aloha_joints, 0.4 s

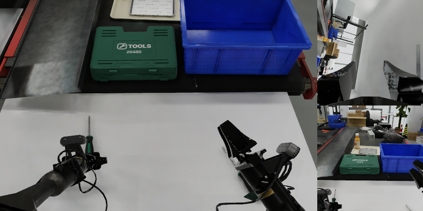R joints 8 68 -32 -31 -55 96, 329 -157 367, 78 53 33, -47 14 87, 53. L joints -14 111 -58 55 16 -73, 435 233 15, 56 8 -82, -13 99 1, 66. Camera 1 1 883, 61 -2 -79, -3 -100 1
[-0.247, 1.931, -1.012, 0.955, 0.273, -1.269, 0.76, 0.142, 1.179, -0.554, -0.538, -0.963, 1.677, 0.62]

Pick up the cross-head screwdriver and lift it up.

[-0.230, 2.038, -1.126, 0.918, 0.267, -1.219, 0.76, 0.141, 1.179, -0.554, -0.538, -0.963, 1.678, 0.61]
